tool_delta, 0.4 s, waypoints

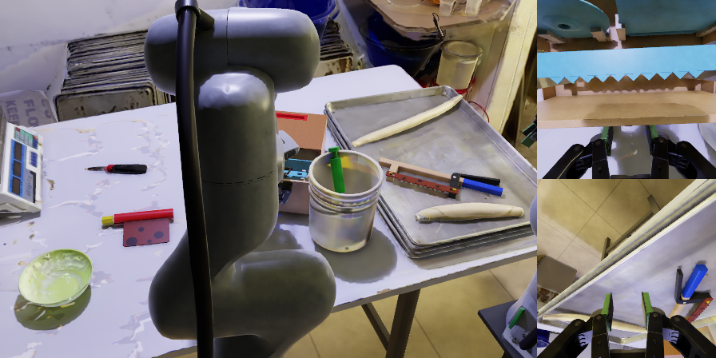R 664 842 1169, -37 91 17, -41 1 -91, 40. L -17 915 996, 5 97 24, 98 -1 -18, 46. Camera 966, -1 64 77, 100 1 0

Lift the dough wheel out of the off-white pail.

R500500500500500500501 L512499495500502500500
